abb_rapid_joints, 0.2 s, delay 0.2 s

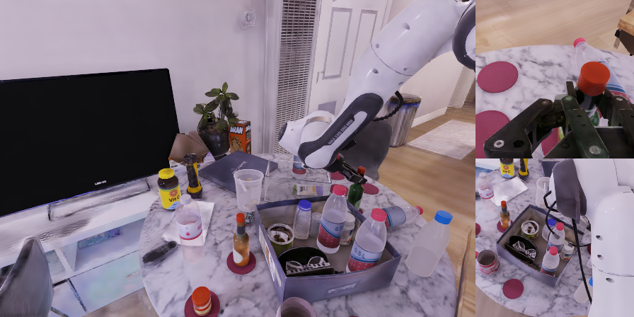R joints 13 42 -17 -102 -28 99 -34, 463 -179 156, -61 -60 -52, -71 70 2, 27. Camera 280 617 600, 63 -63 -46, -71 -70 -2
MoveAbsJ [13.1,42.2,-17.2,-101.8,-28.3,99.0,-34.3], vmax, fine, tool0;
g_MoveTo 27.4;

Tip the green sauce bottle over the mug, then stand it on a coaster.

MoveAbsJ [12.7,43.8,-17.3,-100.8,-27.7,100.0,-33.2], vmax, fine, tool0;
g_MoveTo 0.2;
